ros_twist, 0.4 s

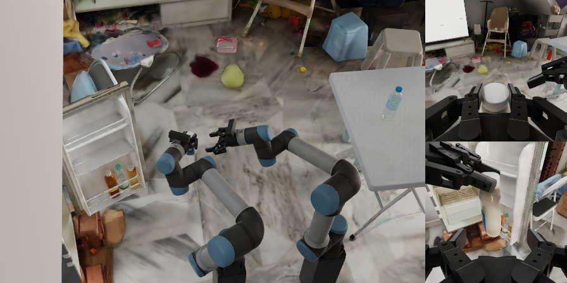R 375 283 928, 32 84 -43, 93 -36 -1, 85. L 392 369 976, 81 -46 -37, -50 -87 0, 35. Camera -1178 539 2800, 64 -11 -76, -17 -98 0

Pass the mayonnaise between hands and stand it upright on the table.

right_twist: {linear: {x: 0.000, y: -0.001, z: 0.000}, angular: {x: 0.00, y: 0.00, z: 0.00}}
right_gripper: {position: 0.085}
left_twist: {linear: {x: 0.000, y: 0.000, z: 0.000}, angular: {x: 0.00, y: 0.00, z: 0.00}}
left_gripper: {position: 0.000}
